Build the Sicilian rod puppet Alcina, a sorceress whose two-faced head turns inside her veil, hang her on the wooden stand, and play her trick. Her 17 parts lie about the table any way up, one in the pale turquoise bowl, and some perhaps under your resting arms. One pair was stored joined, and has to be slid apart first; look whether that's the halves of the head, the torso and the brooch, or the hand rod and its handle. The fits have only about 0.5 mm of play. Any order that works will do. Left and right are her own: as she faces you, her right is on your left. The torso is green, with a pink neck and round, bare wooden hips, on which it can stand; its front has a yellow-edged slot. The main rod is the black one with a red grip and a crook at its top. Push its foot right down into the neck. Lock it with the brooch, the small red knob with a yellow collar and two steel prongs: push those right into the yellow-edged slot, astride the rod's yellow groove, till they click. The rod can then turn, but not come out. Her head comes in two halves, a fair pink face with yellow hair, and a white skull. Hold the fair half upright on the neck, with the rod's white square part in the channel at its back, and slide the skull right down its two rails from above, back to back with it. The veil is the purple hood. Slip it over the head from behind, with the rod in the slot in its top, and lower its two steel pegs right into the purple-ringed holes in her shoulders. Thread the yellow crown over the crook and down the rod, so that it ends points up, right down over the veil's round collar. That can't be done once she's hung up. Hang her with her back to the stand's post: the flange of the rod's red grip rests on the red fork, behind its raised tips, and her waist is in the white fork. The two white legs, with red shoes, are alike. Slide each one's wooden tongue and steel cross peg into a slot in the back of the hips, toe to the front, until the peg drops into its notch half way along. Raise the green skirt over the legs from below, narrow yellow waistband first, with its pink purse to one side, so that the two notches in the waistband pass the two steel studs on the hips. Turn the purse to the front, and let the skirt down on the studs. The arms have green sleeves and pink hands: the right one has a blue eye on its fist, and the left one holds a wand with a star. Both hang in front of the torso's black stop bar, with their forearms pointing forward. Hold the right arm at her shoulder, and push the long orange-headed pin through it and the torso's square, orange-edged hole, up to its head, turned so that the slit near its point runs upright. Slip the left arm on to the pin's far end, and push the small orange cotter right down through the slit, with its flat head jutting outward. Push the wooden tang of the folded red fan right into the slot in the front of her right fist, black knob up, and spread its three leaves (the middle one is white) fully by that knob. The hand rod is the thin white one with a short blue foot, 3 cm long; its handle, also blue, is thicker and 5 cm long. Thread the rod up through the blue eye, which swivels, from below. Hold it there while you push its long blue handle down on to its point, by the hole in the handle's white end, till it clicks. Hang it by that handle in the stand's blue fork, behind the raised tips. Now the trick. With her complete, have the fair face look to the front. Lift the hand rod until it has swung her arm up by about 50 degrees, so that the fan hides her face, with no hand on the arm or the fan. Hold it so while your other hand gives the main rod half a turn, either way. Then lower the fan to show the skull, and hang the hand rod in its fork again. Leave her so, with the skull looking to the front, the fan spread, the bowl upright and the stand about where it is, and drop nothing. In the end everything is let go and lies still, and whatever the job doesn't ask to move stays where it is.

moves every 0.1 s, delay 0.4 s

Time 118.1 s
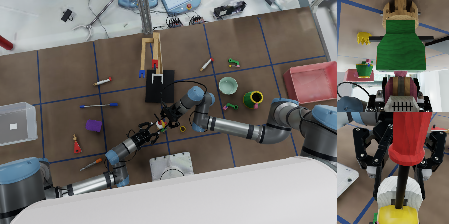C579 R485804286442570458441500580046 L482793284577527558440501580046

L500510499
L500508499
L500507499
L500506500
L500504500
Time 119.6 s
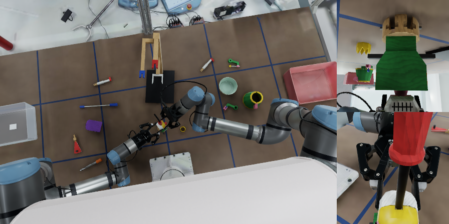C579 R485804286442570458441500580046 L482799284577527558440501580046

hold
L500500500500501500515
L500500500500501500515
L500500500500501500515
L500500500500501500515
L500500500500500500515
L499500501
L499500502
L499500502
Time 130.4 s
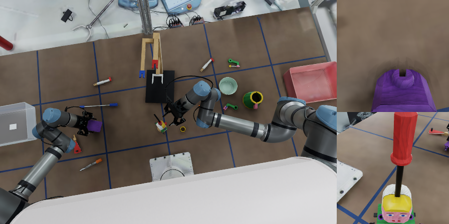C579 R491796291442570458441500580060 L375827287538592493517500599082

L500500500500500500460
L498497500500500500460
L498497500500500500460
L498497500500500500460
L498497500
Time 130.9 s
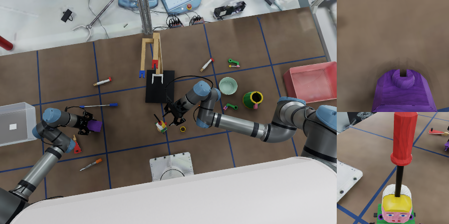C579 R491796291442570458441500580060 L375827287538592493517500599068

L499498500
hold
hold
hold
hold
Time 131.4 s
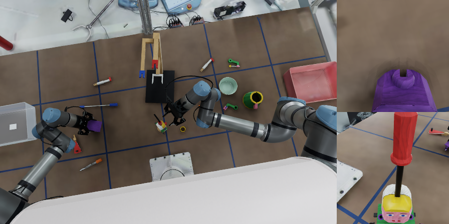C579 R491796291442570458441500580060 L375826287538592493517500599068

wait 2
R506493505 L500487500502501501490
R512485509 L500474500503502501490
R520475515 L508459496512512503490
R526467518 L517448493521521506490
R522473515 L531448487530530508490
R516480511 L543451482535537510490
R509488506 L555458478539541511490
R504494503 L562464476541542511490
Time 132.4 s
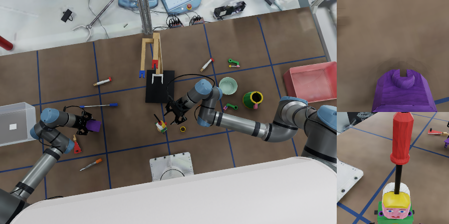C579 R494793293442570458441500581060 L376821287537593495520497598068

R502497501 L569470474542543511490
R501498500 L574474474542543511490
L578478474542543511490
L580481474542543511490
L583484474542544511490
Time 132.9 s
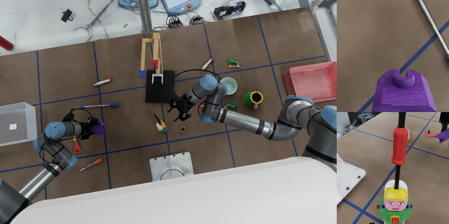C579 R498788296442570458441500581060 L388808282530594517555468577068

L584487475543544511490
L586489476543544511490
L588491478543543511490
L589494480543543511490
L591496483542543511490
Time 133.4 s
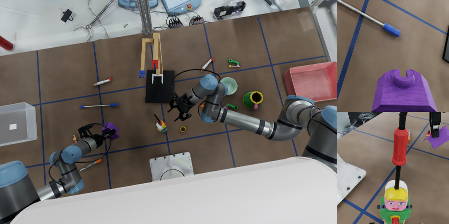C579 R499787296442570458441500580060 L409802275533585541583453531068

L592497489542543511490
L594498495542543511490
L588499507538538510490
L583499517534534508490
L570499524525524506490
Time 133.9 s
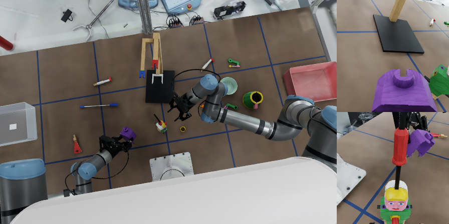C579 R499787296442570458441500580060 L438799268549565558587466464068

L557499528516515503490
L544499526509508502490
L534499523505504501490
L523500517
L514500511
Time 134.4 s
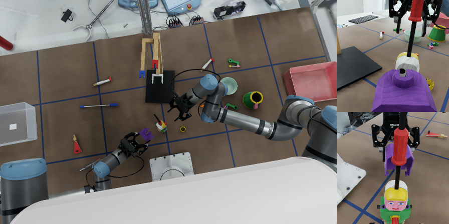C579 R499787296442570458441500580060 L464799270566549557568494427068

L508500506
L504500503
L502501501
hold
hold
